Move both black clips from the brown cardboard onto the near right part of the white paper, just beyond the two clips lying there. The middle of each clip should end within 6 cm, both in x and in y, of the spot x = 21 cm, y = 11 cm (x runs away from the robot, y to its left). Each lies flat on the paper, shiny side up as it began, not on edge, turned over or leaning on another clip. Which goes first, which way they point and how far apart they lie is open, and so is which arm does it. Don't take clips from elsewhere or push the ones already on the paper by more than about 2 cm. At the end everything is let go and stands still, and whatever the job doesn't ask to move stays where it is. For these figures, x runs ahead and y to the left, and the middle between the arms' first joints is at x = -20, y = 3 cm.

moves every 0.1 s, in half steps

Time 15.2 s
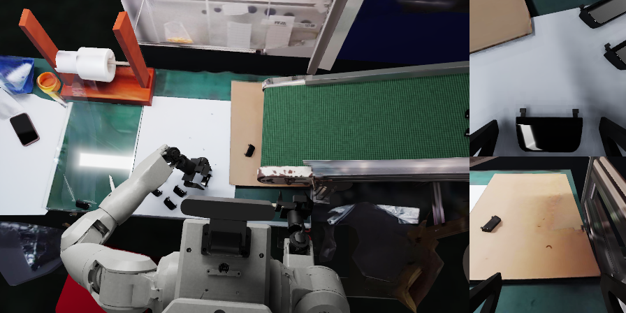C570 R555821330503539592600504495089e540793172 L471853351562574475464500407088e377793277

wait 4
L504474506
L509450511
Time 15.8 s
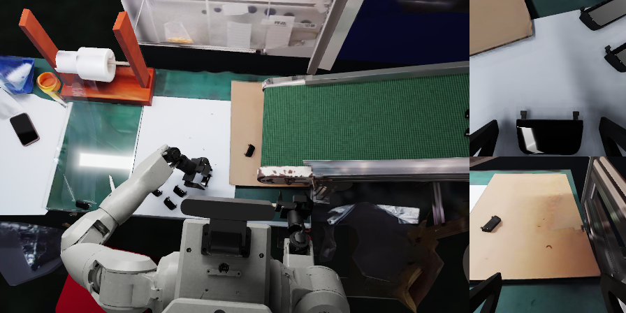C570 R555821330503539592600504495089e540793172 L472852351562574475464499407088e377793277

L529436536
L543432565500502500500
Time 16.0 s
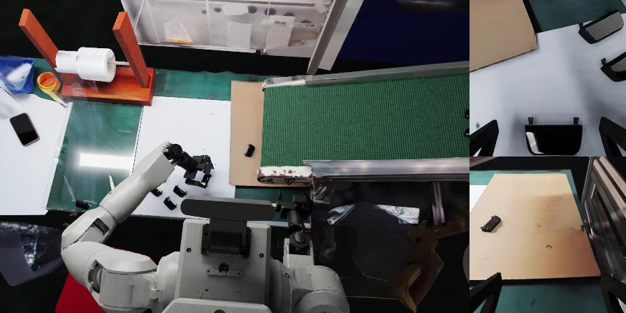C570 R555821330503539592600504495089e540793172 L473848352561575474463499407088e377793278

L554448580
L558464576
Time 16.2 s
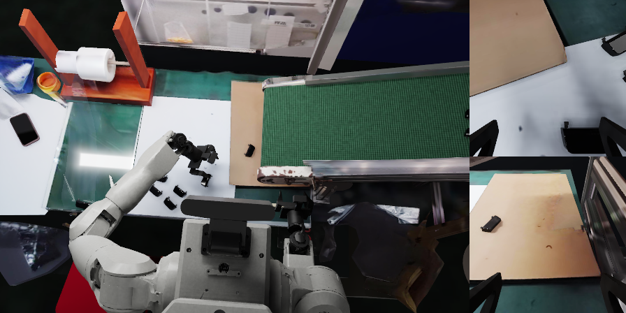C570 R555821330503539592600504495089e540793172 L480841362562574475463500407088e383794287

L551482558500502498500
L548496550
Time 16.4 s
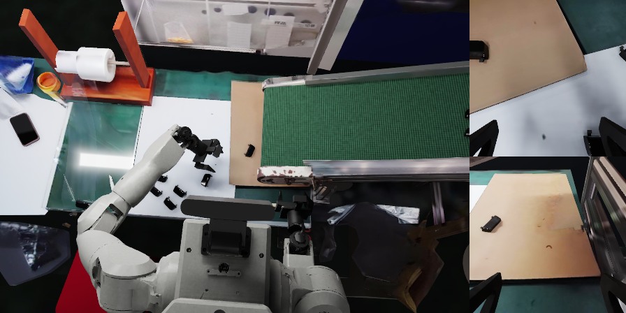C570 R555821330503539592600504495089e540793172 L483840366562574475463500407088e388794291

L550496556500504500500
L551492558
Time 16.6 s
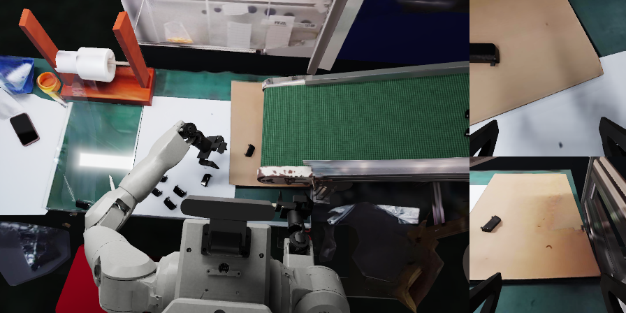C570 R555821330503539592600504495089e540793172 L489841372562574474462499408088e394795296

L558490556
L562496549
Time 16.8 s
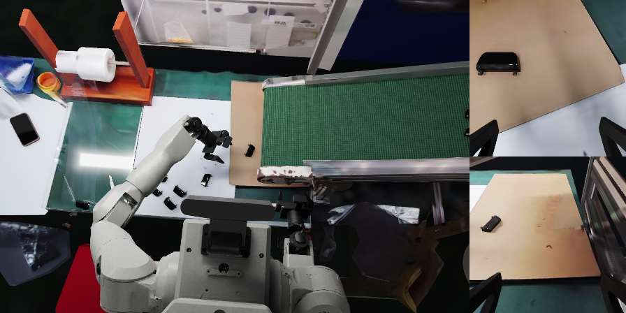C570 R555821330503539592600504495089e540793172 L494841377562574474461500408088e400795301

L559502544500504500500
L563504533
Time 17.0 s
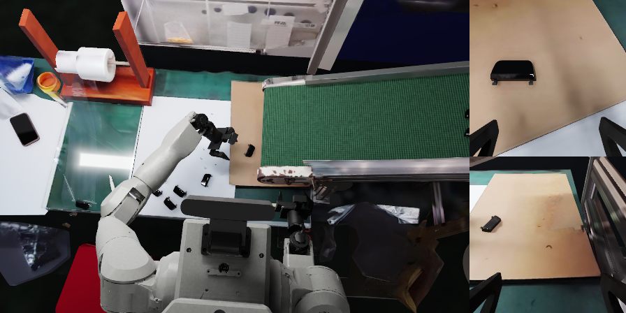C570 R555821330503539592600504495089e540793172 L499842381562574473460500408088e406795305

L556506526
L548504522
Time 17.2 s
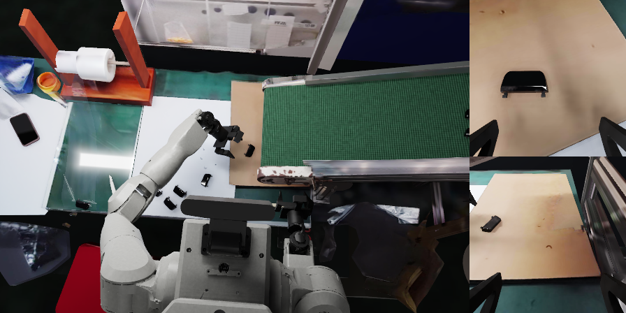C570 R555821330503539592600504495089e540793172 L505843383561574473460500409088e411795308

L539506517
L525504514e520490521
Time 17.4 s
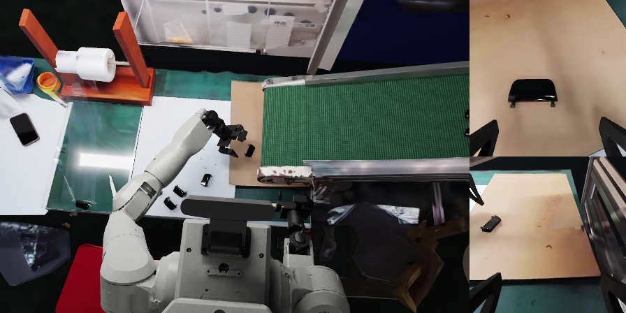C570 R555821330503539592600504495089e540793172 L508844384561574473460500409088e415794309

L521502510e513490517
L517500509
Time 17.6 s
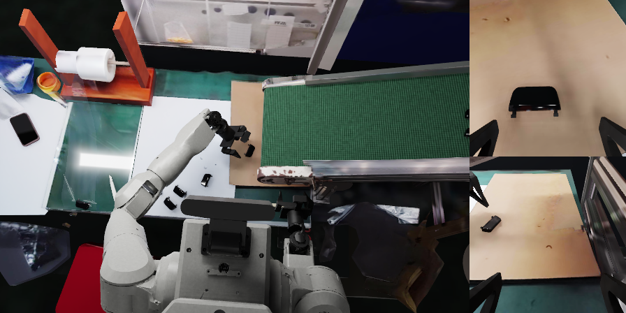C570 R555821330503539592600504495089e540793172 L510845384561574472459499409088e416794310

L513500511500502500500
L515500507
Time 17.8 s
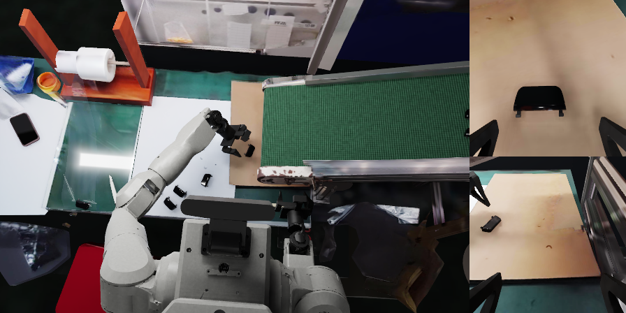C570 R555821330503539592600504495089e540793172 L511845385561574472459500409088e417794311

L517498507
L516500505
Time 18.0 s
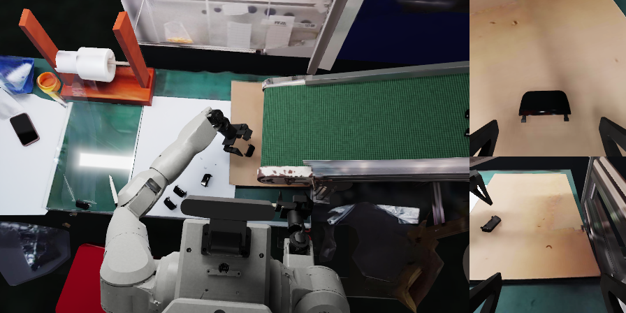C570 R555821330503539592600504495089e540793172 L513845386561574472459500409088e419793312

L514504505
L508502503
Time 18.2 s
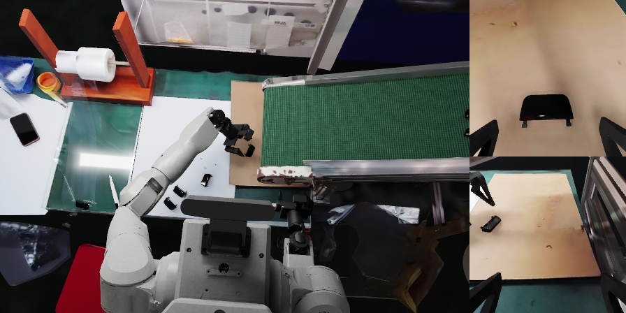C570 R555821330503539592600504495089e540793172 L514845386561574472458499409088e420793312

L504498504
L500496504
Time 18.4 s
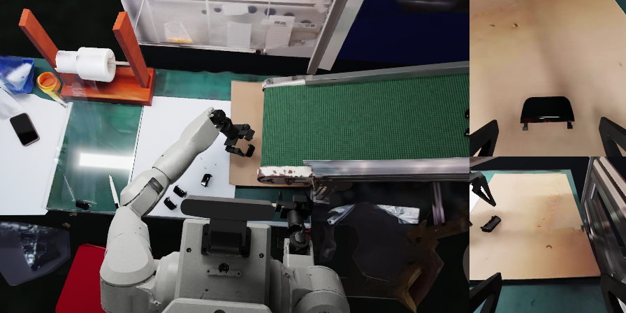C570 R555821330503539592600504495089e540793172 L515845386561574472458499409088e420793312

L498496504
L498498504
hold
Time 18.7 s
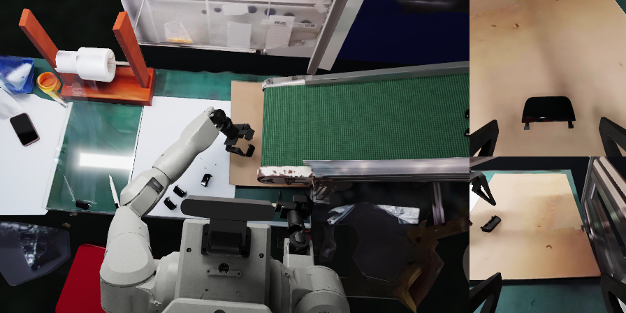C570 R555821330503539592600504495089e540793172 L515845386561574472458500409088e420793312

hold
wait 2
L508506495
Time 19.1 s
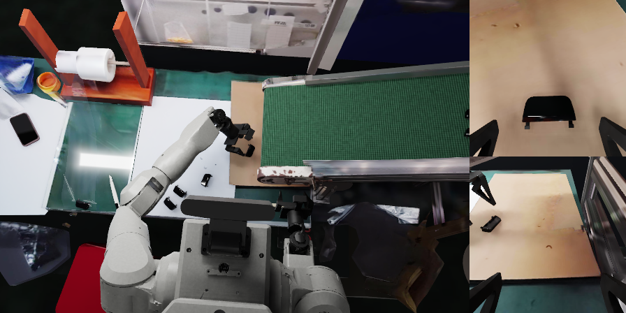C570 R555821330503539592600504495089e540793172 L515845386561574472458500409088e420793313

L517514491500496500500
L521524488
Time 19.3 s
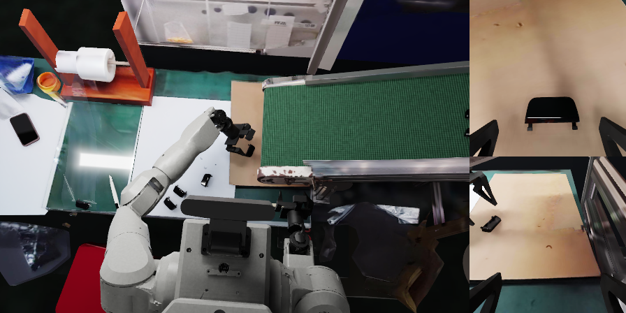C570 R555821330503539592600504495089e540793172 L516846386561574473460501409088e421793312

L523528486498496500500
L515532487
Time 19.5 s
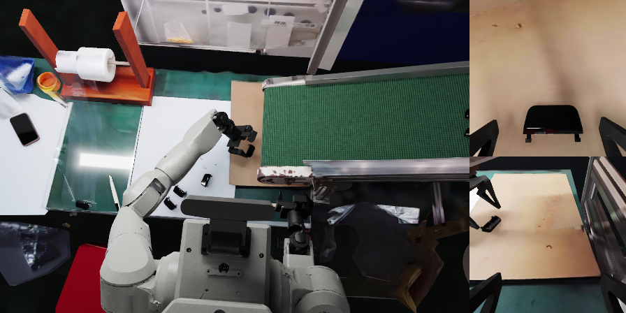C570 R555821330503539592600504495089e540793172 L518849385562574474461500408088e422794312

L509528489
L504522496500500500494
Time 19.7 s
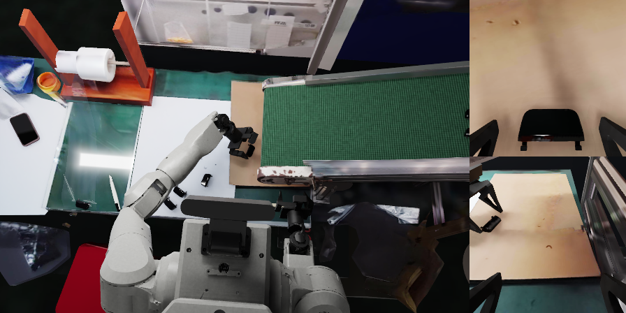C570 R555821330503539592600504495089e540793172 L518851385562574474461500408088e423795311

L502516498500500500494
L502508496500500500488
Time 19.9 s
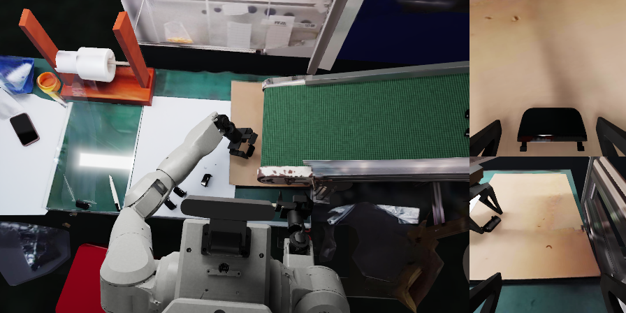C570 R555821330503539592600504495089e540793172 L518852385562574474461500408081e424795311

L502502496500500500488
L502502496500500500488
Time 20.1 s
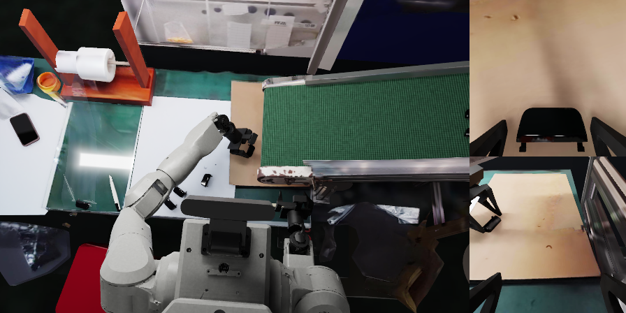C570 R555821330503539592600504495089e540793172 L518853385562574474461500408071e424795311

L500504496498500500488
L502502496498500500488
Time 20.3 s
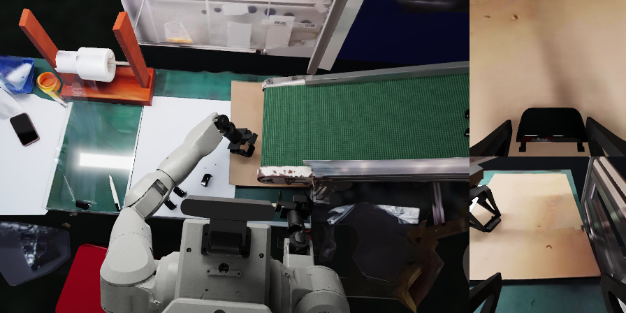C570 R555821330503539592600504495089e540793172 L518853385562574474461500408062e424795311

L502500498500500500488
L502500498500500500488
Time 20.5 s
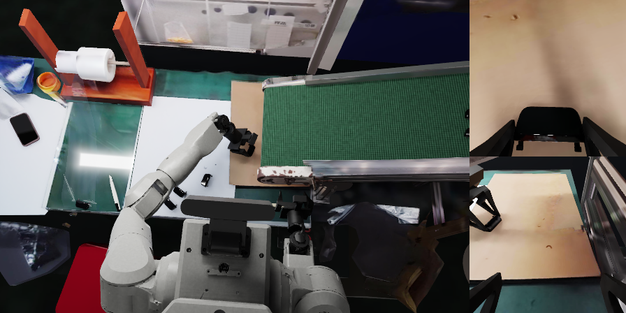C570 R555821330503539592600504495089e540793172 L518853385562574474461500408058e424795311

L502502498500500500488
L500502498500500500494
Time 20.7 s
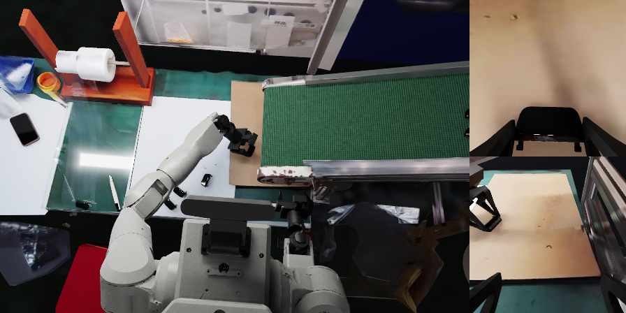C570 R555821330503539592600504495089e540793172 L518853385562574474461500408058e424795311

L500502498500500500494
L500492498500500500494
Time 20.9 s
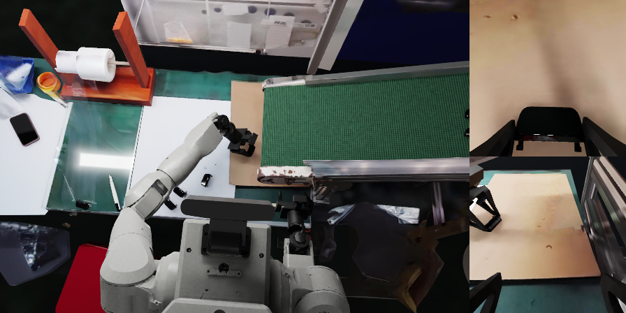C570 R555821330503539592600504495089e540793172 L518853385562574474461500408058e424795311

L498484500500500500504
L490468505
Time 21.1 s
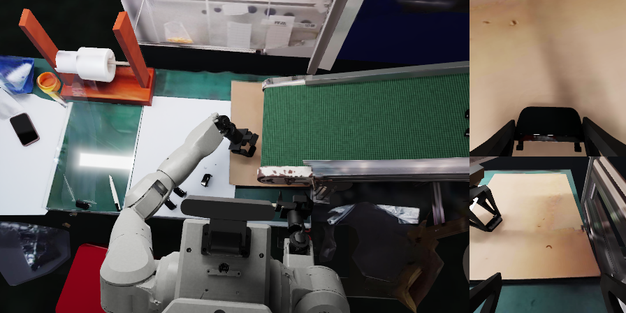C570 R555821330503539592600504495089e540793172 L519851384562574474461500408058e423795310

L485454509
L483468509
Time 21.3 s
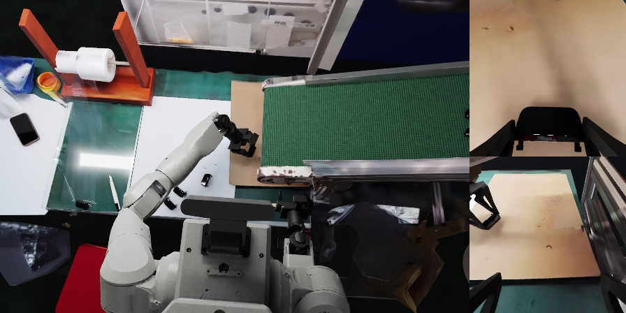C570 R555821330503539592600504495089e540793172 L518848383561574473460500408058e422795311

L487484511
L495494508
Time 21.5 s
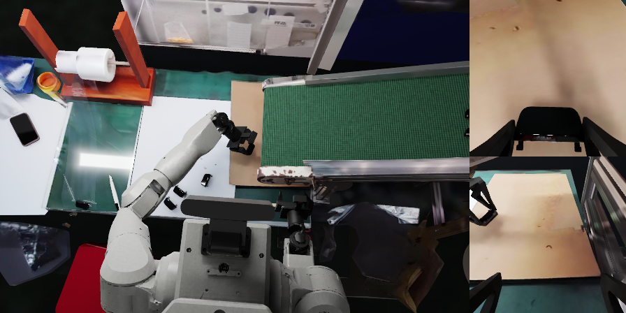C570 R555821330503539592600504495089e540793172 L517847384562574474461501408058e421795311

L498494506
L500494504
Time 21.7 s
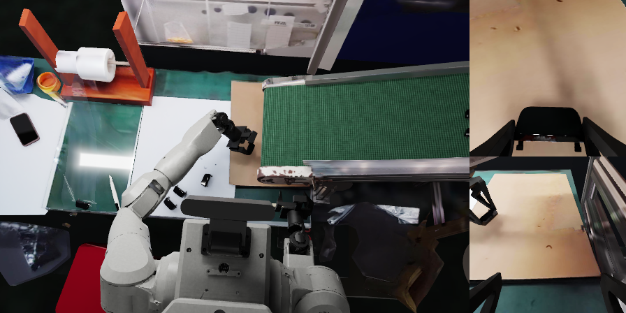C570 R555821330503539592600504495089e540793172 L517846385562574474461501408058e421794311

L498496502
hold
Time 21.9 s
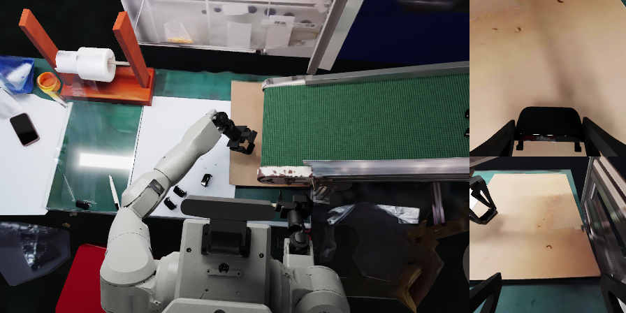C570 R555821330503539592600504495089e540793172 L517846385562574474461501408058e421794311

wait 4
L487496483
L471494466
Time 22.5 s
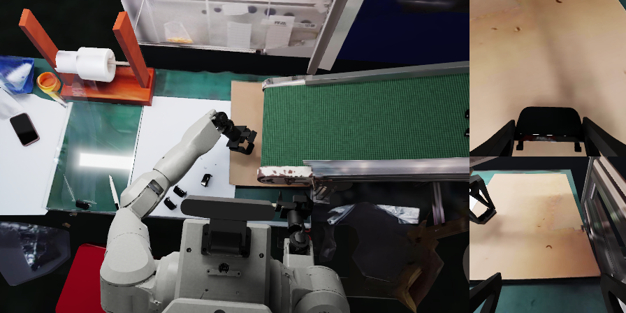C570 R555821330503539592600504495089e540793172 L516845384562575474461501408058e419795310

L456496447
L445504440
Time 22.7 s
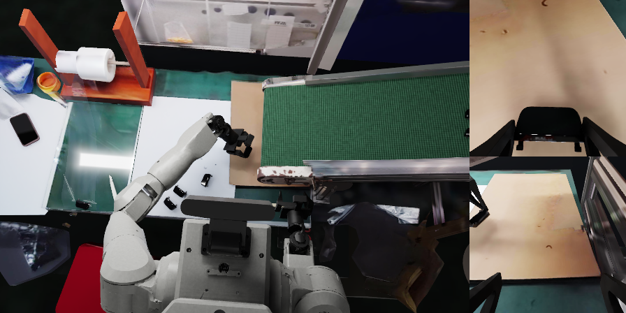C570 R555821330503539592600504495089e540793172 L514844380562574474460501408058e415796308

L452506450
L454502449
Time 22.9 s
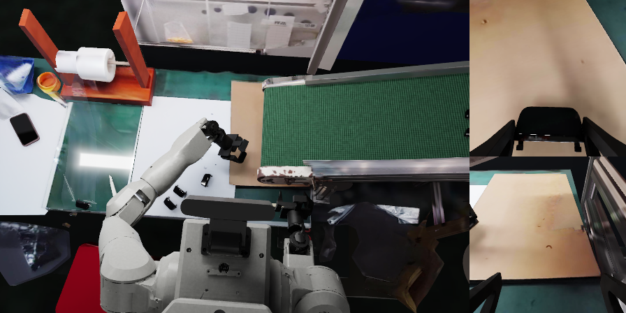C570 R555821330503539592600504495089e540793172 L507845374561575474461500408058e407797302

L454498445
L453494439
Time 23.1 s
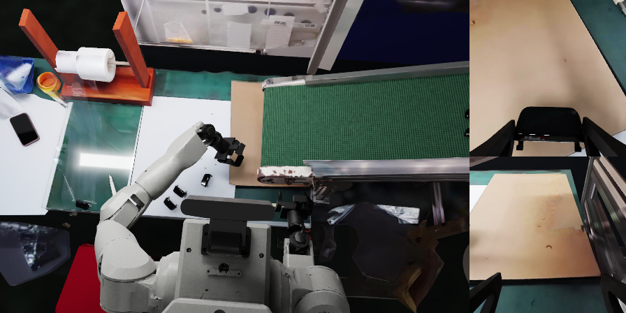C570 R555821330503539592600504495089e540793172 L504843369562574474460501408058e402797299

L465504459
L461508459
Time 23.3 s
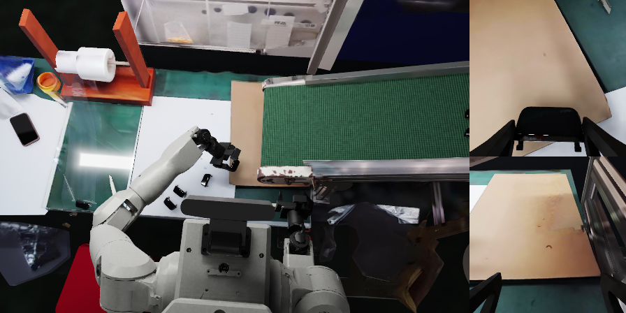C570 R555821330503539592600504495089e540793172 L499844364561575473460500408058e397797295

L456506453
L455498439
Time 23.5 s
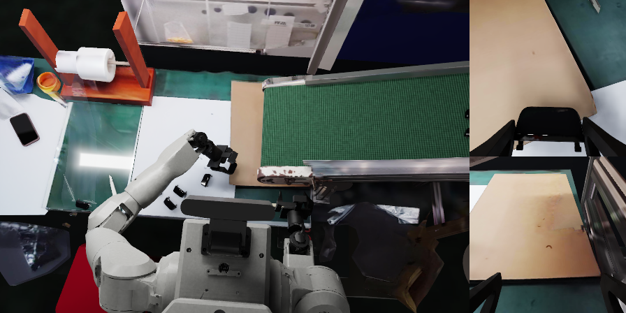C570 R555821330503539592600504495089e540793172 L497842360562574474460501408058e393797291

L461510457
L463520457
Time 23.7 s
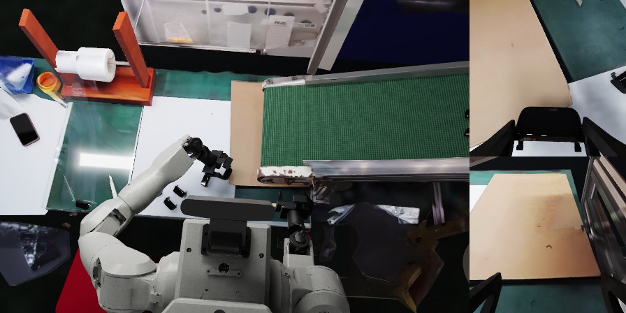C570 R555821330503539592600504495089e540793172 L492844355561575473460500408058e388797287

L465520459
L469514456
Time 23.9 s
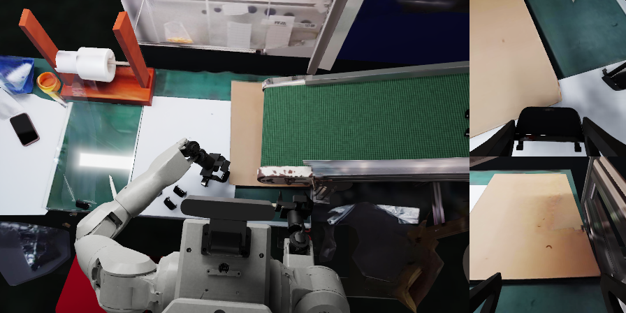C570 R555821330503539592600504495089e540793172 L490845352561574474461500408058e385796284

L473516468
L483520481
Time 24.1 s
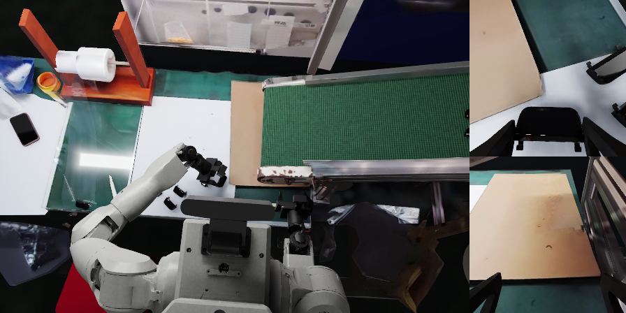C570 R555821330503539592600504495089e540793172 L487847349561575473460499408058e383796282

L489520489
L491520489
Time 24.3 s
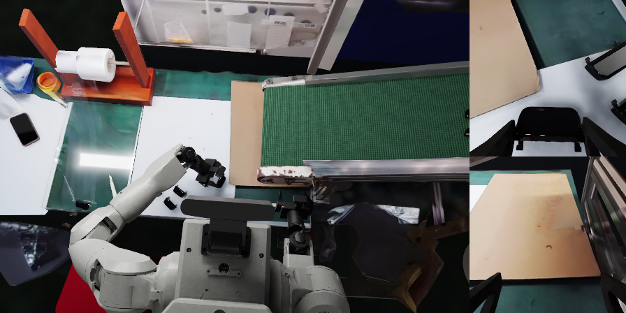C570 R555821330503539592600504495089e540793172 L486848348561575474461500408058e382796281

L493520486
L493520488
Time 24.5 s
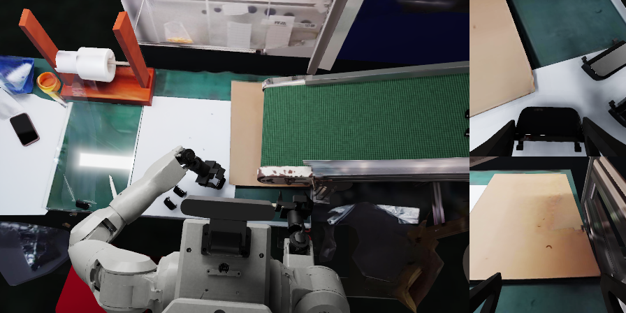C570 R555821330503539592600504495089e540793172 L485850347561574473461500408058e382796279

L496512494
L498512498
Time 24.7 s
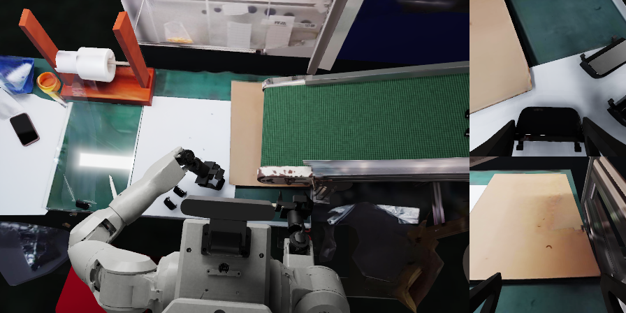C570 R555821330503539592600504495089e540793172 L485850346561574473461500408058e382796279

L498516498
L498520498
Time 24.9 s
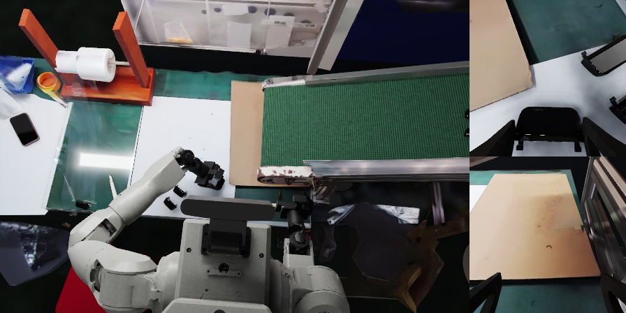C570 R555821330503539592600504495089e540793172 L484851347562574474461500408058e382796279

L500518496
L502510496500500500532
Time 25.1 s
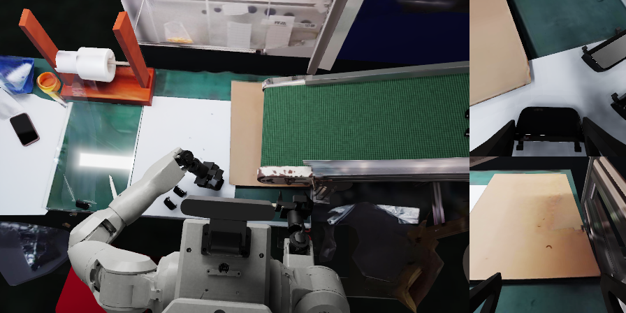C570 R555821330503539592600504495089e540793172 L484853347561574474461500408062e381796279

L502504498500500500532
L502504500500500500523
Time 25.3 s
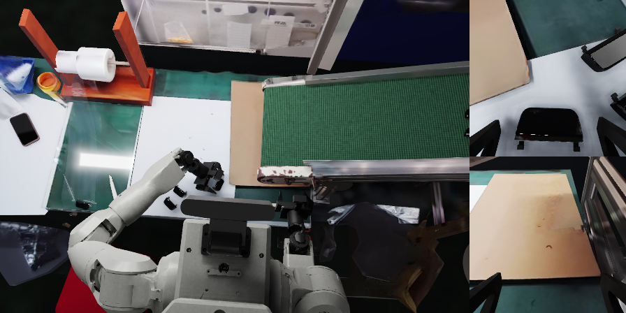C570 R555821330503539592600504495089e540793172 L484853346561574474461500408086e381796278

L502502500500500500505
hold
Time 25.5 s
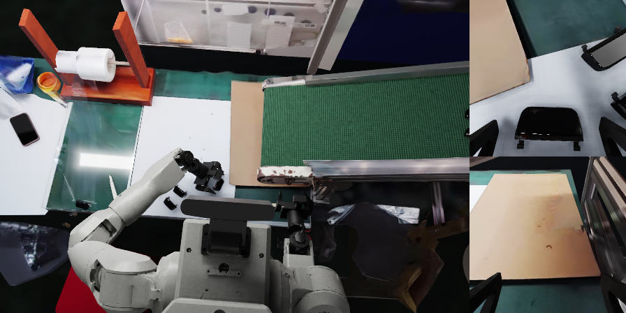C570 R555821330503539592600504495089e540793172 L484853346561574474461499408088e382796278

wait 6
L494472502
L488444505
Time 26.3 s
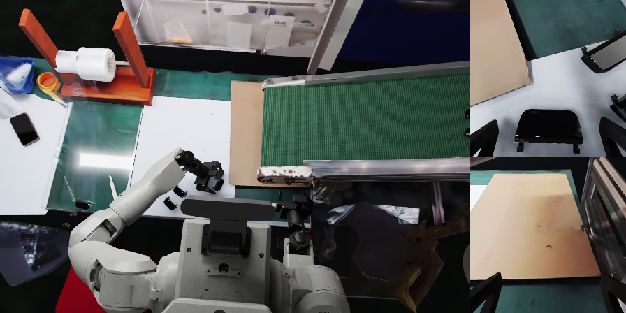C570 R555821330503539592600504495089e540793172 L484851346561574473461499408088e381796279

L471418510
L446406526
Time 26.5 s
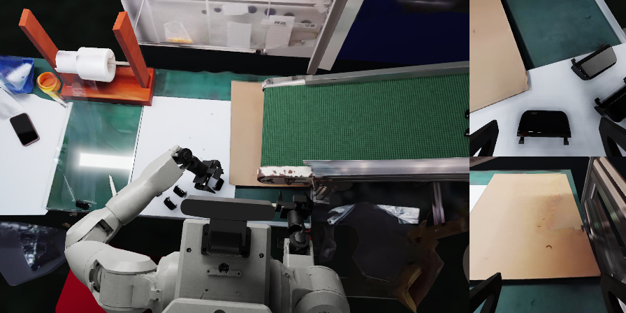C570 R555821330503539592600504495089e540793172 L482843346562574472460499408088e378794279

L436420533
L440438529
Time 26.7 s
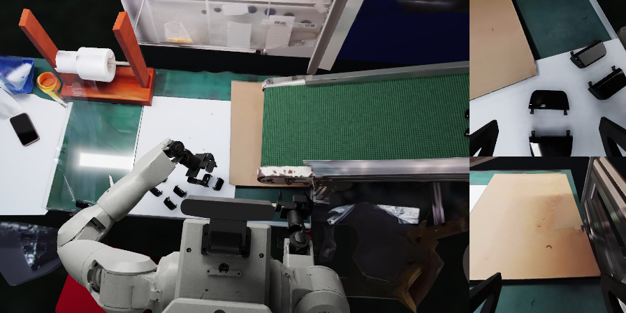C570 R555821330503539592600504495089e540793172 L475835351562574474461500408088e374790280

L465468513
L486490501
